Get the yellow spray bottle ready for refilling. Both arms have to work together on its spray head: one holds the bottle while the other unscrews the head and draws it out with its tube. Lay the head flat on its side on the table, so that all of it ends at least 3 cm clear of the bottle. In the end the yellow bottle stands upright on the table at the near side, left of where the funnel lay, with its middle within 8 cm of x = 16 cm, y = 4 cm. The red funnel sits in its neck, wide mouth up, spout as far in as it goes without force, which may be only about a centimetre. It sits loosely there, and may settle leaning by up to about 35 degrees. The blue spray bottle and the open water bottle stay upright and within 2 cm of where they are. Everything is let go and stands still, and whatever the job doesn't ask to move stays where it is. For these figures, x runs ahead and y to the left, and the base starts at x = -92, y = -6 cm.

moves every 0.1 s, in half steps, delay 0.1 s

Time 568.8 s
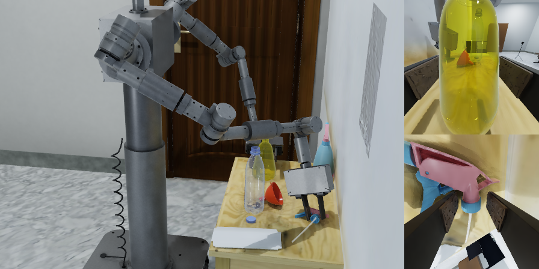C522 R595730628519591462579463451041e508643604 L560713710490500401401500510077e541641836 E500534

R496474509e491508506 L501488506
R497480507e489512508 L501490506
R497478505500500500537 L502492508
R495476505500500500537 L502494512
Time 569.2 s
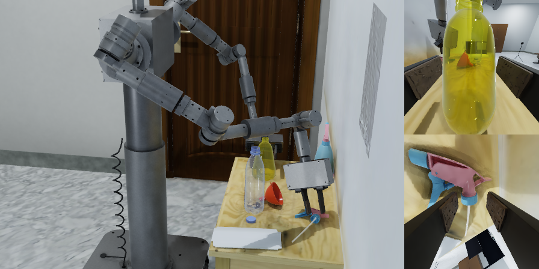C522 R594724630519591462579463451060e508644604 L561710711490500401401500510077e542640838 E500534

R497474507500500500518 L502496512
R499476504 L502496512
R499478504e495506505 L500496510
R498478502e491508508 L500498510
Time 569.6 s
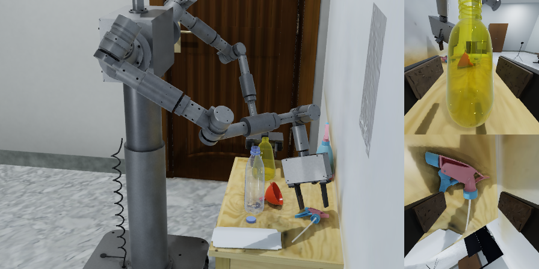C522 R594719630519591462579463451078e508644603 L561710714490500401401500510077e542639840 E500534

R498486500 L501498506
R497490505 L502498510
R500486500 L501498514
R500486500 L501498514
